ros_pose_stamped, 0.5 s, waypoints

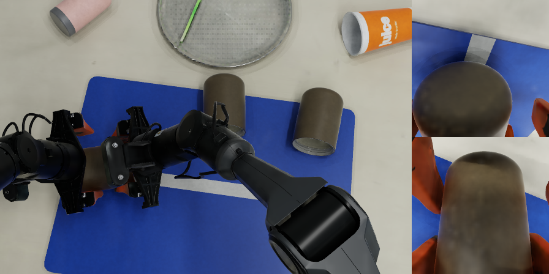R 300 141 46, -1 65 -76, 93 28 22, 75. L 296 192 52, 32 -26 -91, 93 27 25, 99. Camera -12 -42 993, 37 4 -93, 11 -99 0
right_pose: {position: {x: 0.2996, y: 0.1413, z: 0.0459}, orientation: {x: -0.528, y: -0.775, z: -0.282, w: 0.201}}
right_gripper: {position: 0.0751}
left_pose: {position: {x: 0.2958, y: 0.1915, z: 0.0522}, orientation: {x: 0.605, y: 0.768, z: -0.003, w: 0.210}}
left_gripper: {position: 0.0992}

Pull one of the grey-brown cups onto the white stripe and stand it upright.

right_pose: {position: {x: 0.3018, y: 0.1440, z: 0.0494}, orientation: {x: -0.526, y: -0.775, z: -0.287, w: 0.201}}
right_gripper: {position: 0.0599}
left_pose: {position: {x: 0.2797, y: 0.2049, z: 0.1204}, orientation: {x: 0.644, y: 0.739, z: 0.003, w: 0.200}}
left_gripper: {position: 0.0993}
